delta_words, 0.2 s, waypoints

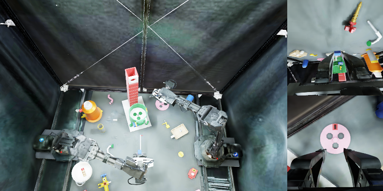R 179 1127 519, 14 97 21, 85 0 -53, 34. L 21 1139 160, -2 86 51, -100 -1 -3, 22. Camera 1226, 4 90 44, 100 -4 0

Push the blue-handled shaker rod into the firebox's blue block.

R right 7 up 5 away 9 tipaway 1 cw 1 open 1 L right 5 up 6 away 22 ccw 11 tipright 1 close 22
